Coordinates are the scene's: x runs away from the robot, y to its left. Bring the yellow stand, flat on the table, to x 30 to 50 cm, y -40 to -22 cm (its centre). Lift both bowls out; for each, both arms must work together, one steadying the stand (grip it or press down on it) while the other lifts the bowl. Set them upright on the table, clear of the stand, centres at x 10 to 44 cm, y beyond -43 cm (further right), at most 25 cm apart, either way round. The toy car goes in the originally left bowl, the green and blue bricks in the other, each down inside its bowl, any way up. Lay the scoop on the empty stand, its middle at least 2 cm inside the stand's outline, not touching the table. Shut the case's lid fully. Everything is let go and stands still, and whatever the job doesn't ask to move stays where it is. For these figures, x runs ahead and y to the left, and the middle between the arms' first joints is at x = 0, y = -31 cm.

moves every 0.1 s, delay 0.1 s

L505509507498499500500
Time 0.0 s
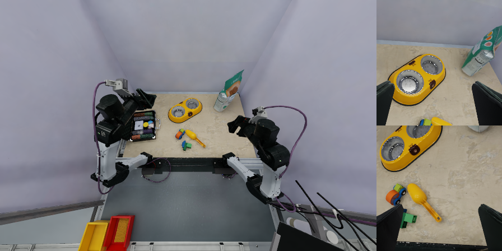C562 R569645327484542589595530502086 L451616352529508595590464476085

L509519514496498501500
L517536527493496502500
L521544537493493501500
L525551547492490501500
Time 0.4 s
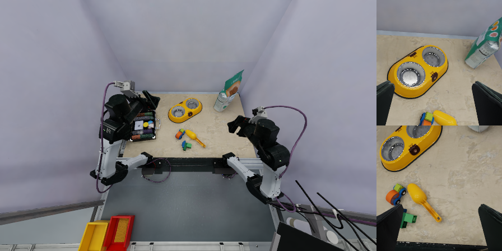C562 R569645327484542589595530502086 L455625356529516594591466477085

L526552552492488500500
L527551554493487500500
L526549553494486499500
L527548553494487498500
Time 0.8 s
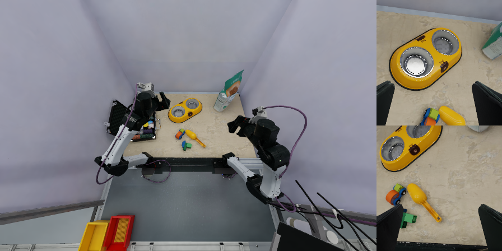C562 R569645327484542589595530502086 L465647370521532592595470489085

L528548553494487498500
L528550553494487498500
L530553552494488499500
L530554551493488499500
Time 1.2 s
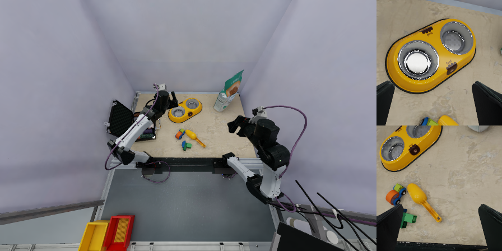C562 R569645327484542589595530502086 L474667385511544589596473502085

L530553551493488499500
L530548552494488498500
L531542553495488498500
L531541552495488498500
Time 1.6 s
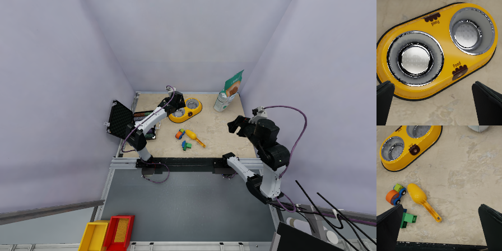C562 R569645327484542589595530502086 L483691399501557582597479514085

L530543551495488499500
L525544543493489500500
L521543537492489501500
L515534528493490502500
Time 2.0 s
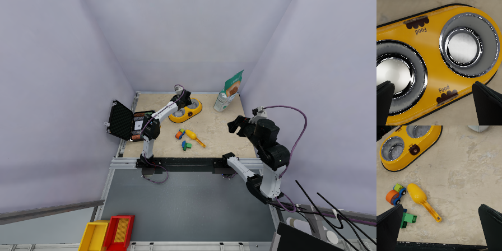C562 R569645327484542589595530502086 L494707415495563577595480523085

L511527523494491502500
L504519513495493503500
L501512509497494503500
L497505502498495503500
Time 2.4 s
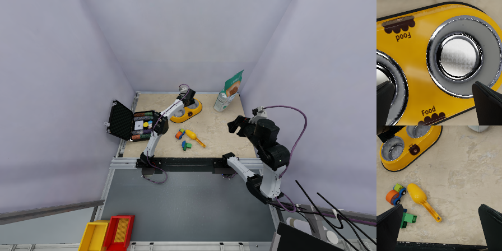C562 R569645327484542589595530502086 L499717423491568573594481529085

L495499501499496502500
L495497500500496502500
L495496501501497501500
L496497501501497501500
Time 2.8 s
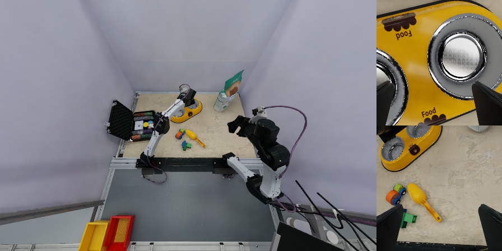C562 R569645327484542589595530502086 L499719423489570571594483531085

L496498501501497502500
L496498501501497502500
L496498501501497502500
L496498501501497501500
L496498502502497501500
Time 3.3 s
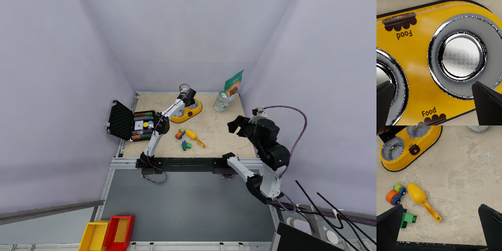C562 R569645327484542589595530502086 L499719423489570571593483531085

L497498502502498501500
L497498502
L497498501
L498498501
L498498501
L498498501
L498498501
L498498501
L498498501
L498498501
L498498501
L498498502
L498498501
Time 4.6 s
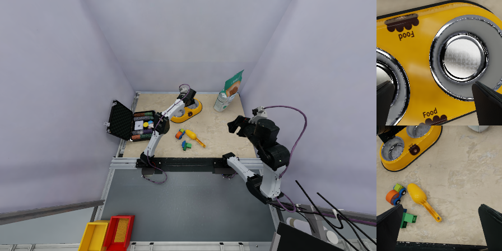C562 R569645327484542589595530502086 L499719423487569571593484532085

L499497501
L500498501
L500496501
L500496501
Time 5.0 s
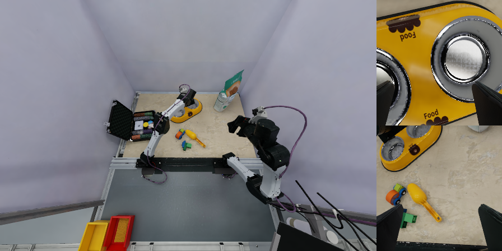C562 R569645327484542589595530502086 L498719423487569571593484533085

L497506502499499501500
L495517504498498501500
L492532505497497502500
L491545506496497502500
L492550505496498502500
L492547505498498501500
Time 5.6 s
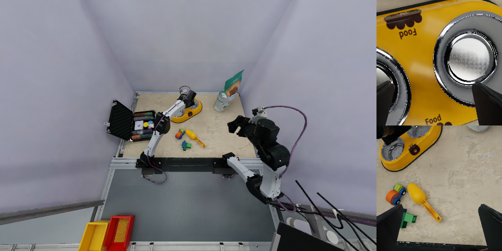C562 R569645327484542589595530502086 L498726423485571569593487534085

L494533507
L495521508
L497510509502498498500
L495508507
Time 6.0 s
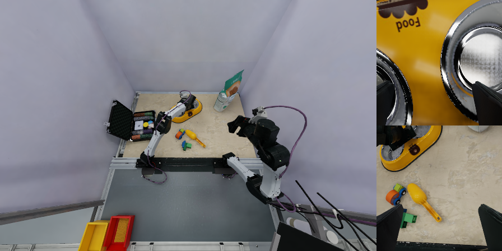C562 R569645327484542589595530502086 L497736423484572568593489534085

L494506506
L494506505
L494506504
L494506504
L494506504
L494506504
L494506504
L494506504
L494506504
L494506504
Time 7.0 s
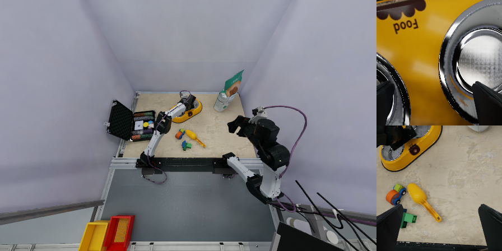C562 R569645327484542589595530502086 L498736424484571568593488534085

L495504503
L498501502
hold
hold
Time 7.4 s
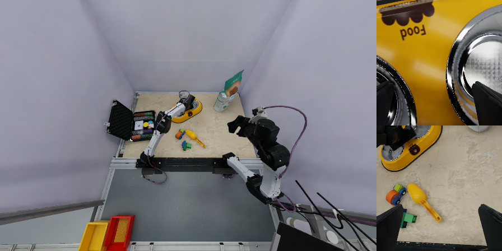C562 R569645327484542589595530502086 L496738425483572568593488536085

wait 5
L502499500
hold
hold
hold
L501499500500500500468
L501499500500500500468
L501499499500501500476
L503506494497503501494
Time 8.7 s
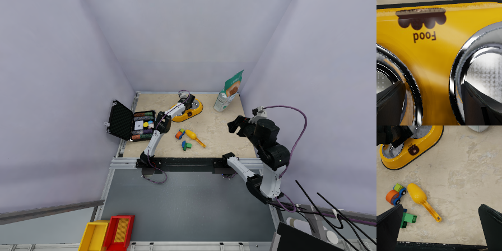C562 R569645327484542589595530502086 L495736426481569570591486538059

L503507494496504501500
L503507494496504501500
L503507494496504501500
L503507494496504500506
L503507494496504500500
L503507494497503500500
L503507494497503501500
L507507490497510502500
L512508485497517502500
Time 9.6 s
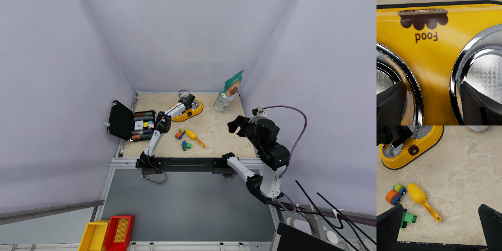C562 R569645327484542589595530502086 L495736426481569570591486538058

L517508479497524503500
L521508475496530505500
L525508472495534506500
L529509469495537506500
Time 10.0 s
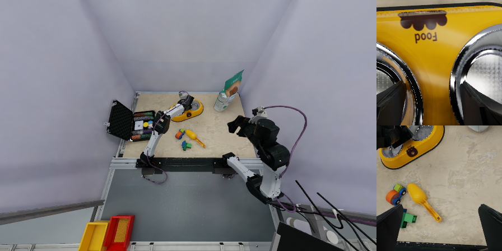C562 R569645327484542589595530502086 L496736425489567574596487526058

L532509466495539506500
L533510463494541507500
L534510462494541507500
L534511460494541507500
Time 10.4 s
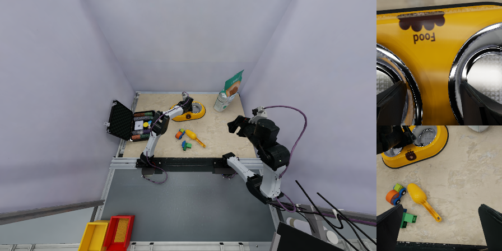C562 R569645327484542589595530502086 L501735421505566575600491501057

L533511459494542507500
L533512457494542507500
L534513455494543507500
L533513454494542507500
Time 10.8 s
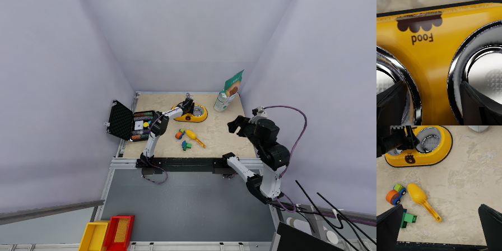C562 R569645327484542589595530502086 L506735417522566572597496474057

L532514453494541507500
L530514452493540507500
L526515455493535506500
L522515457493531505500
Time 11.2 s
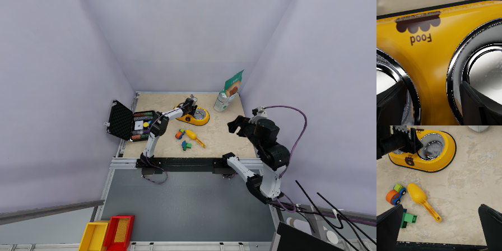C562 R569645327484542589595530502086 L512735413537567565586501450057

L517515461492524504500
L513515464492519504500
L510515466491515503500
L509515467491513503500
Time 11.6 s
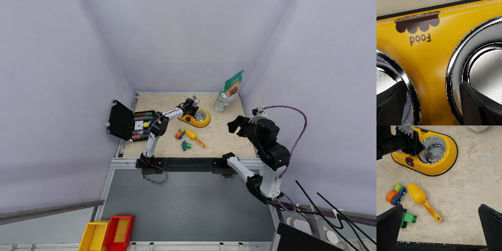C562 R569645327484542589595530502086 L515735411543567560580503439057

L509515467491513503500
L509515467491513503500
L508515467491513503500
L509515467491512503500
R496507510500498499485 L506511476494509502520
R493513521499496498485 L504507486496505501520
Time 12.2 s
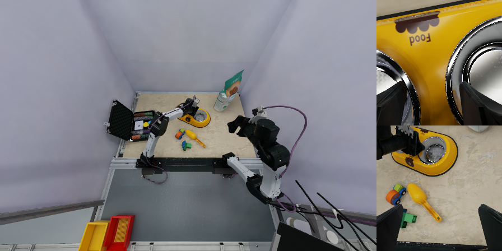C562 R569645327485543589595530502084 L515735411544567560579503439058

R486524541500491496488 L502503493498502500516
R480525556502487495500 L500494506502498499500
R469528569504480494500 L500485507503498498500
R465527577506478494500 L502477506503499498500
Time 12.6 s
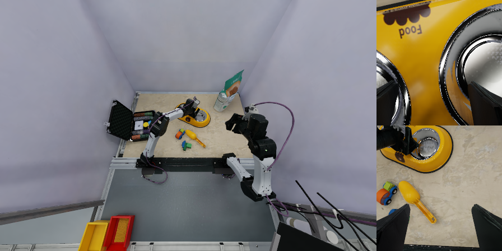C562 R567657337484551585596527502070 L515736409544569557578503437076

R467527583507479494500 L503460505503499498500
R468525583509480494500 L503445504502499498500
R468522583510480494500 L501439499503499498500
R468522582511480494500 L498438493503498497500
